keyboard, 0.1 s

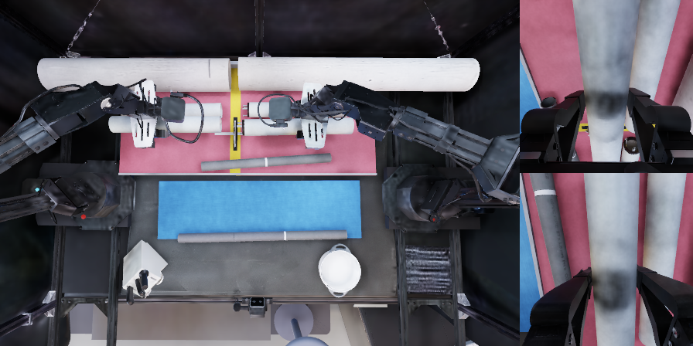R 108 719 181, -25 97 -1, 0 1 100, 38. L -239 714 186, 27 96 1, 0 -1 100, 42. Camera 861, 1 100 8, 100 -1 0

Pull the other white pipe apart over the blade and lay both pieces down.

R> d1 f19 x38 L> d1 f20 x42
